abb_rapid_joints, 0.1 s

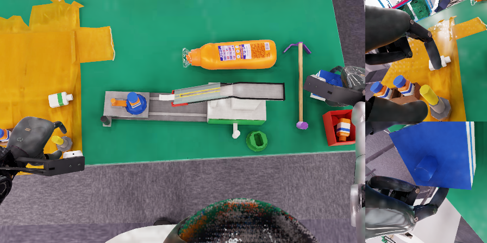R joints -29 -26 4 -52 60 22 -8, 491 -452 49, 18 12 -98, 96 -23 15, 78, tips 24 95 145, 37 154 158, 23 95 76, -2 102 77, -25 106 74. L joints 12 50 -5 -116 -34 -29 5, 308 335 133, 6 -16 -99, -98 16 -9, 46, tips 48 -118 122, 49 -138 149, 20 -97 66, 0 -104 68, -17 -108 66. Camera 145 9 985, 24 0 -97, -1 -100 0
T_ROB_R: MoveAbsJ [-29.2,-26.2,4.1,-51.9,60.3,22.2,-7.5], vmax, fine, tool0;
T_ROB_R: g_MoveTo 78.3;
T_ROB_R: Set_thumb [24.4,94.8,145.2];
T_ROB_R: Set_index [37.1,153.6,157.8];
T_ROB_R: Set_middle [22.7,95.4,75.8];
T_ROB_R: Set_ring [-2.4,101.6,77.4];
T_ROB_R: Set_little [-24.8,105.6,74.0];
T_ROB_L: MoveAbsJ [12.0,49.6,-4.7,-116.3,-34.4,-28.8,5.3], vmax, fine, tool0;
T_ROB_L: g_MoveTo 46.2;
T_ROB_L: Set_thumb [48.2,-118.4,121.6];
T_ROB_L: Set_index [48.6,-137.9,149.1];
T_ROB_L: Set_middle [20.3,-97.4,66.0];
T_ROB_L: Set_ring [0.2,-104.3,67.6];
T_ROB_L: Set_little [-16.5,-108.3,65.7];

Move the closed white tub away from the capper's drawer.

T_ROB_R: MoveAbsJ [-32.6,-24.8,5.4,-44.1,61.4,17.8,-9.2], vmax, fine, tool0;
T_ROB_R: g_MoveTo 71.3;
T_ROB_R: Set_thumb [24.5,94.6,145.3];
T_ROB_R: Set_index [37.1,154.1,157.8];
T_ROB_L: g_MoveTo 49.8;
T_ROB_L: Set_thumb [48.2,-118.5,121.5];
T_ROB_L: Set_ring [0.2,-104.3,67.5];
